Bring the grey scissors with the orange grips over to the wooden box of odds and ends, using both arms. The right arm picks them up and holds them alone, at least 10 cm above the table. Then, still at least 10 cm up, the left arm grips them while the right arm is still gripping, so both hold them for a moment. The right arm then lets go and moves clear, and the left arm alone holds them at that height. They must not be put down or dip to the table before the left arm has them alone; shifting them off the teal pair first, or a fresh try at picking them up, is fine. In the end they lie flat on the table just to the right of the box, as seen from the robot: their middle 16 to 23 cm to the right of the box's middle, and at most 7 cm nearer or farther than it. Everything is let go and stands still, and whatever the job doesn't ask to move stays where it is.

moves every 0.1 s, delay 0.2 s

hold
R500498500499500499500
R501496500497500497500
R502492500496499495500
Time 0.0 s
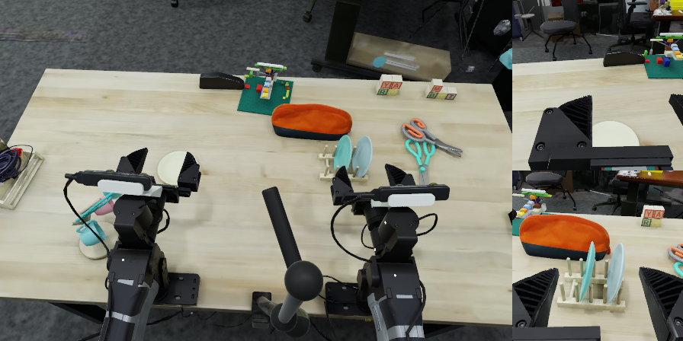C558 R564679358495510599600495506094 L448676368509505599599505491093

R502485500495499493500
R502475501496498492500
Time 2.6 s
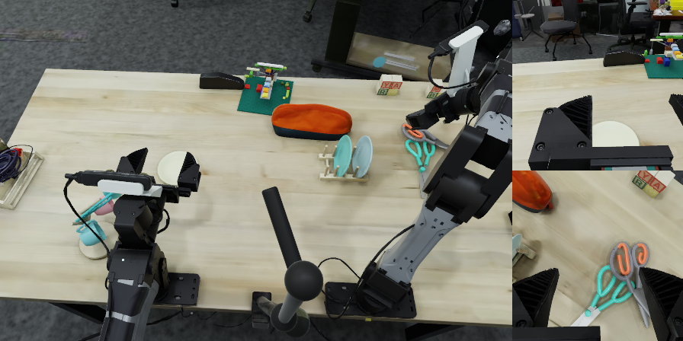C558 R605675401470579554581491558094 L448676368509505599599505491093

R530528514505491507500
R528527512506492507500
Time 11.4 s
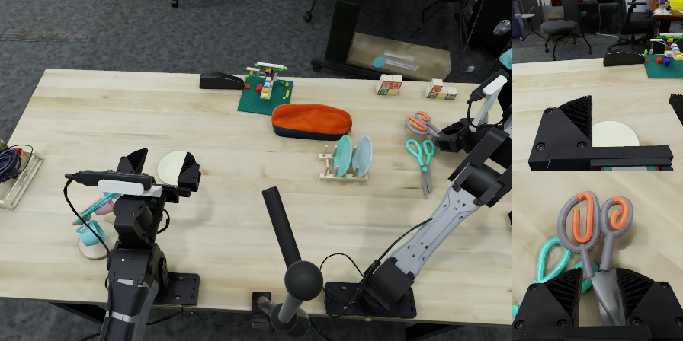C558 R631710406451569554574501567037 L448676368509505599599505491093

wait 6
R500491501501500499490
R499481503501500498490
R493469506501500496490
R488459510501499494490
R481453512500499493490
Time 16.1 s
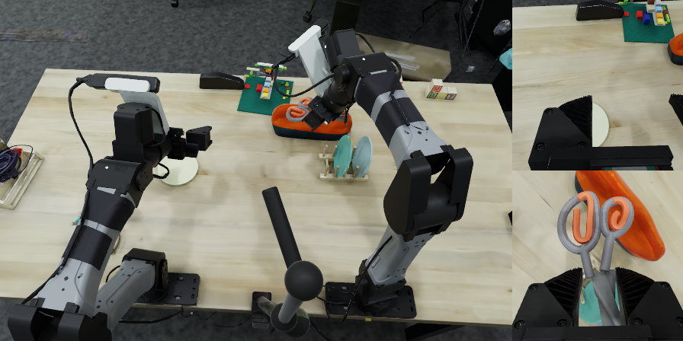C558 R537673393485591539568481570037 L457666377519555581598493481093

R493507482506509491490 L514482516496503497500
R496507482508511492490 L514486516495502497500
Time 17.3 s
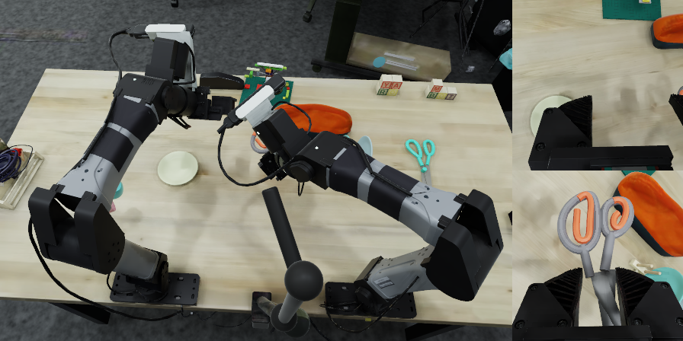C558 R513676367489574566574462555037 L472666390524580554597485479093

R508504496518515504490 L533500514491501497500
R509504505516515502490 L532498510493500497500
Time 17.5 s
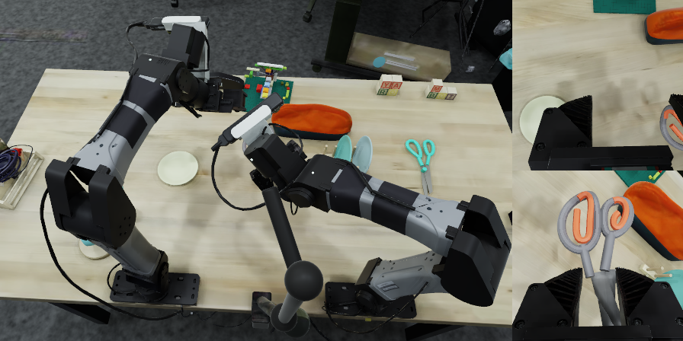C558 R508676362485566573578462550037 L478668392525586545596483478093

R506502511516514503490 L530496505494500498500
R503505512515512502490 L532497505494500498500
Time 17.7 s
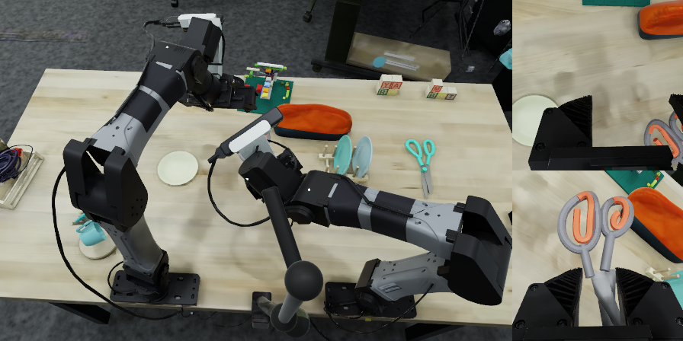C558 R506677360485560578581462545037 L483670393525589539596482479093

R506513510512511497490 L527500505495500499500
R511516508508510494490 L519499505497499499500
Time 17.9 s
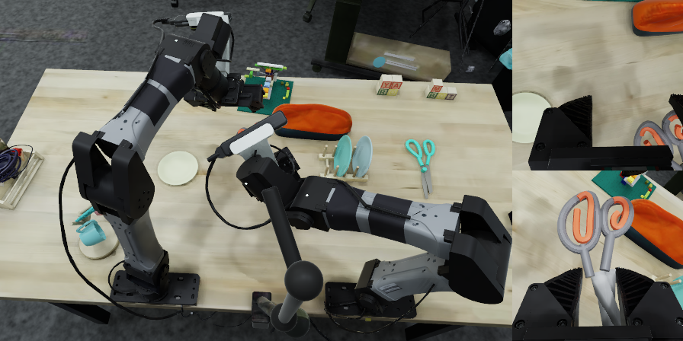C558 R504674361483552583585465539037 L488669393526590535596481479093

R512514510507510493490 L516497504498499498500
R511512512506509494490 L514496502
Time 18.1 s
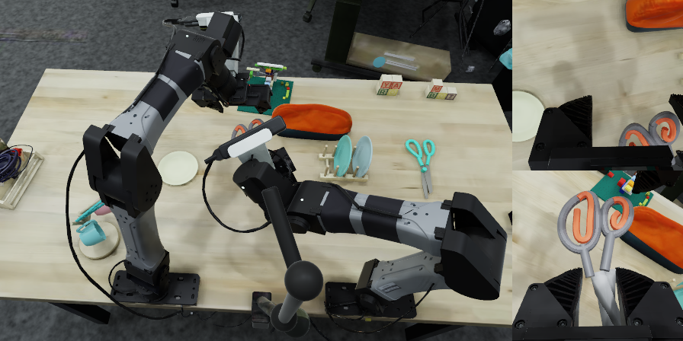C558 R502675362483549586586465536037 L492670393525592531596480479093

R510512513506509493490 L514496502499500499500
R511513512505508492490 L513497502
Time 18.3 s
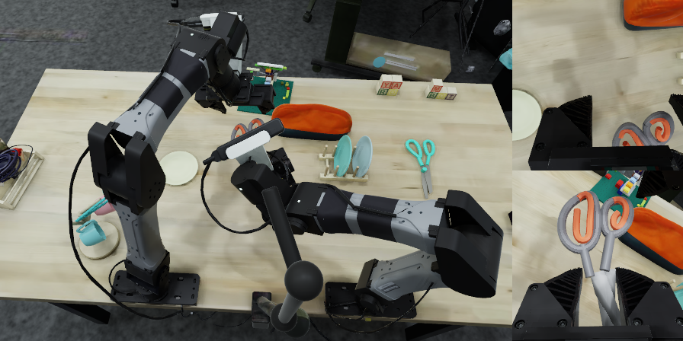C558 R502675363484547587587465535037 L493671392525592529596480480093

R511512513505508492490 L513497503499500499500
R511510513505508493490 L512498502
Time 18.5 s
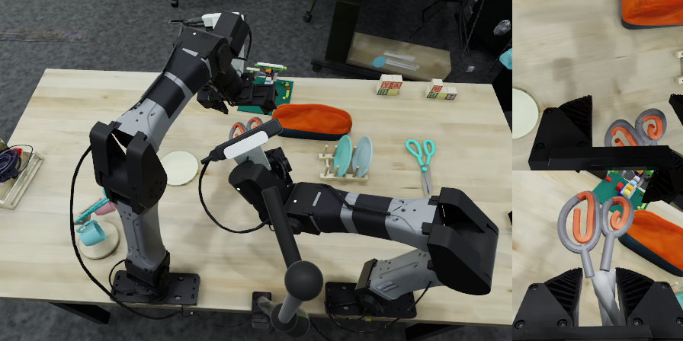C558 R500676364485546588587465534037 L494670392525592528596480480093

R511510514505508493490 L512498502499500499500
R513508513505508493490 L510497502
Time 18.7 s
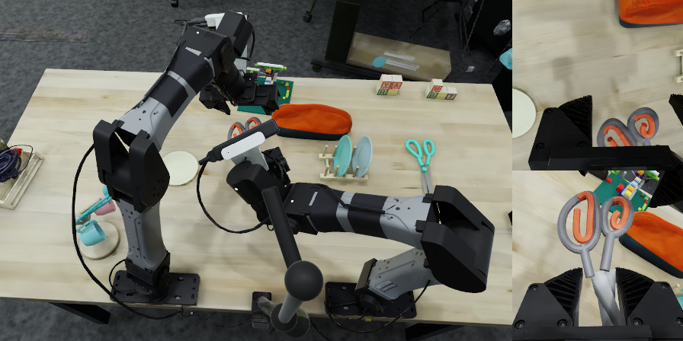C558 R499677365485545588587464533037 L496671391525593527596480480093

R514507510504508493490 L508497504
R515507509504508493490 L507497504
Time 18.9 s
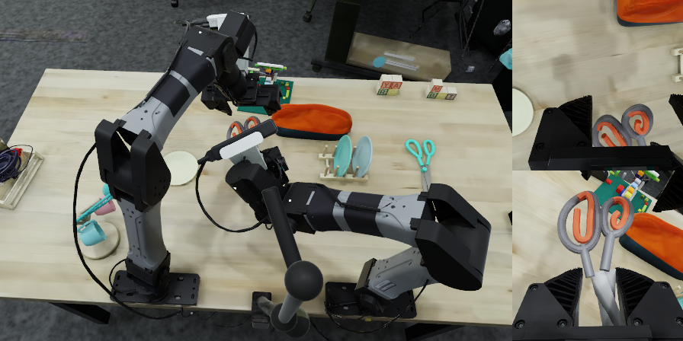C558 R499677366485545588587464533037 L497671391525593526596479480093

R515506508504508494490 L506497504
R514506508504508494490 L506497503
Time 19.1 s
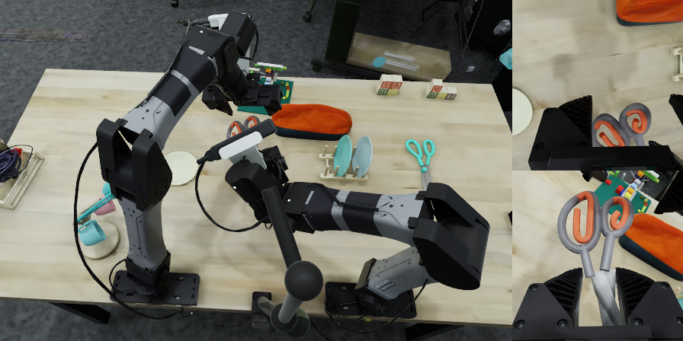C558 R499677366485545588587463533037 L497671391525593526596479481093

R515506508504508494490 L506497503
R513505507503507495490 L505498503
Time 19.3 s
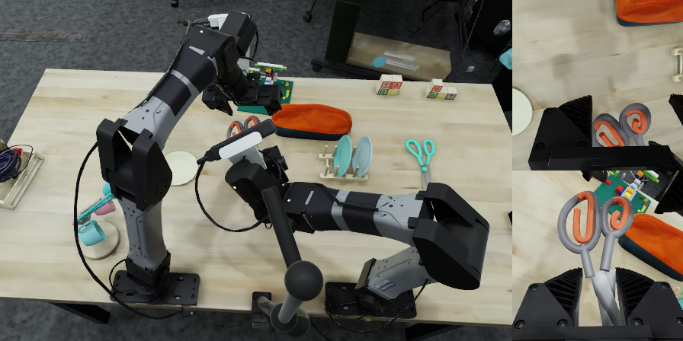C558 R499677366486545588587463533037 L497671391525593526596479481093

R511502505503505496490 L503499502
R508501503502504498490
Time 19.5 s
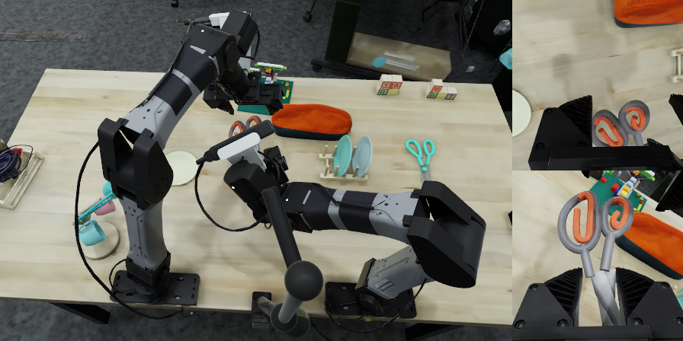C558 R500678367488544589587461531037 L498670391526593526596479481093

R505502501
R504504500
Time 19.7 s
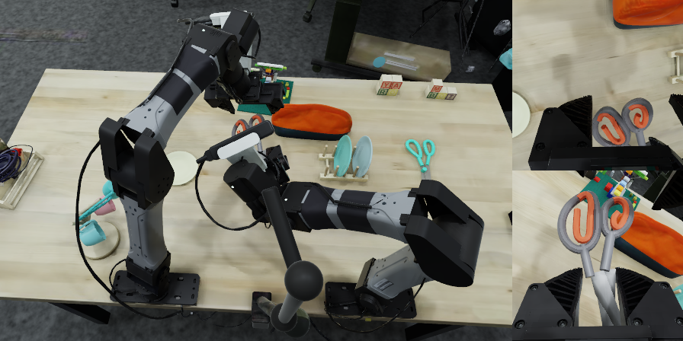C558 R501678368492543590587459527037 L498670392526593527596479480093

R502504499
R501503499
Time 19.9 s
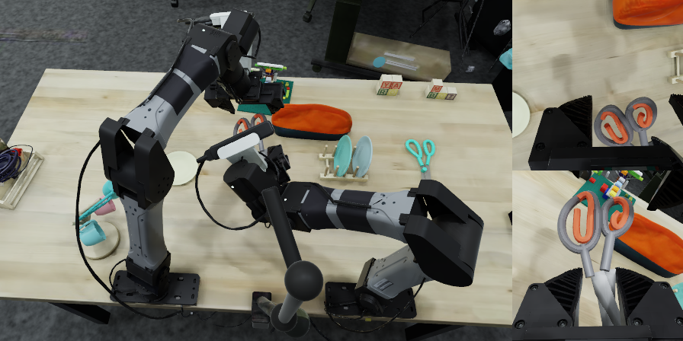C558 R502678368494542591587458526037 L498670392526593527596479481093

hold
hold
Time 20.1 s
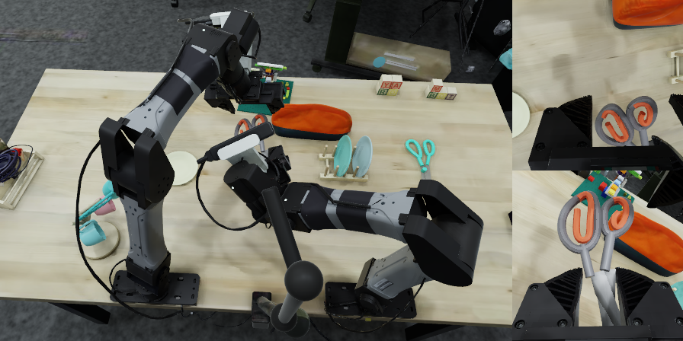C558 R502678368494542591587457525037 L498670392526593527596479480093

L501504499499500501500
L501508497497500501500
L502515495494501502500
L502519494493501502500
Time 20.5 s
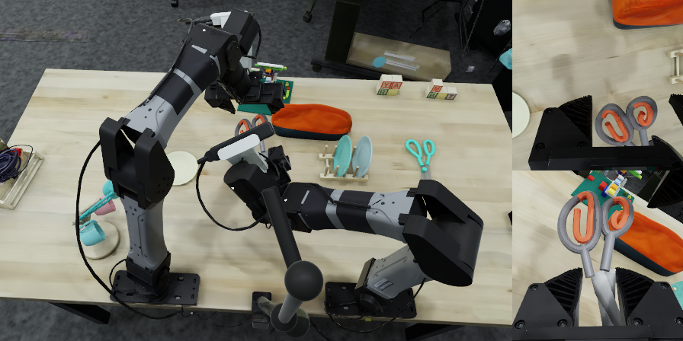C558 R503678368494542591587457525037 L498670392526593527596479480093

L502519491493501502500
L502516488495500501500
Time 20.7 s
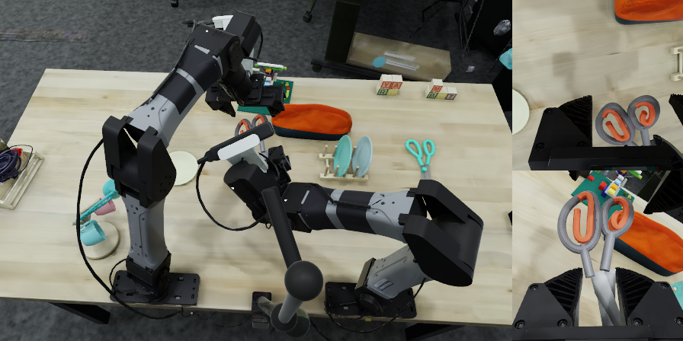C558 R503678368494542591587457525037 L498673391524594523596480481093

L500513488496500501500
L498513485496500501500
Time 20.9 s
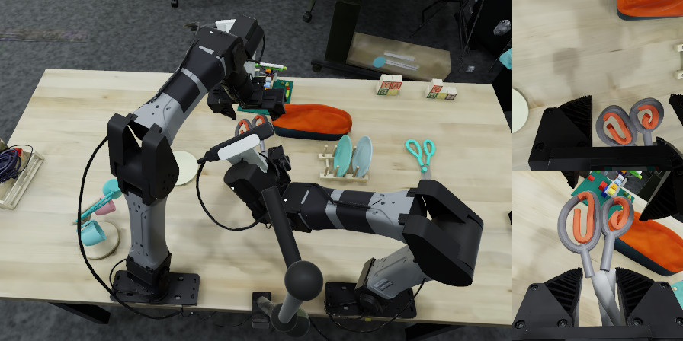C558 R503678368494542591587458525037 L499675390523595521596480481093

L497508485
L497505485
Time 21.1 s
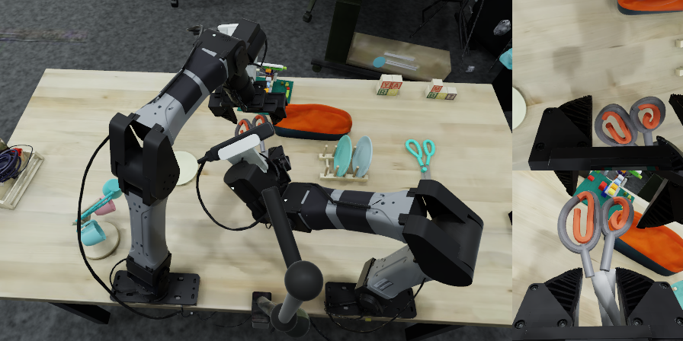C558 R503678368494542591587458525037 L499677389523596518596481481093

L497499485
L497493488
